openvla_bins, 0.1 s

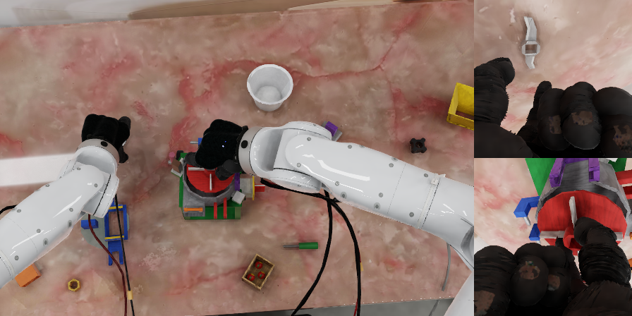R -48 17 1083, -23 58 78, 72 64 -26, 21, tips 14 -129 196, 9 -164 196, 8 -122 129, 21 -120 123, 32 -118 111. L -261 -29 1240, 17 28 95, -24 -92 31, 41, tips -14 116 191, -13 173 194, -1 122 126, 9 123 120, 18 125 100. Camera 1214, 0 -35 -94

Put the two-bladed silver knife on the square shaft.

127 130 128 128 129 127 32 128 128 128 128 128 128 128 128 128 128 128 128 128 128 128 128 128 129 128 128 128 104 128 128 128 128 128 128 128 128 128 128 128 128 128 128 128
